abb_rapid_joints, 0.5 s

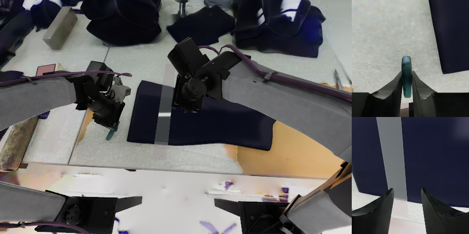R joints 42 110 90 -43 4 49, 327 -2 113, 38 24 -89, -9 -95 -29, 39. L joints -12 99 61 -45 2 7, 280 248 37, 11 -7 -99, -33 -94 3, 12. Camera 69 1 568, 43 2 -90, 3 -100 -1
T_ROB_R: MoveAbsJ [41.5,109.8,89.7,-43.2,4.2,48.7], vmax, fine, tool0;
T_ROB_R: g_MoveTo 38.5;
T_ROB_L: MoveAbsJ [-12.0,99.0,61.3,-45.4,2.3,7.4], vmax, fine, tool0;
T_ROB_L: g_MoveTo 12.4;

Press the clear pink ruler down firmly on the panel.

T_ROB_R: MoveAbsJ [43.7,105.2,94.7,-57.6,15.6,45.4], vmax, fine, tool0;
T_ROB_R: g_MoveTo 71.0;
T_ROB_L: MoveAbsJ [-11.5,102.2,59.0,-41.3,1.0,8.7], vmax, fine, tool0;
T_ROB_L: g_MoveTo 0.0;
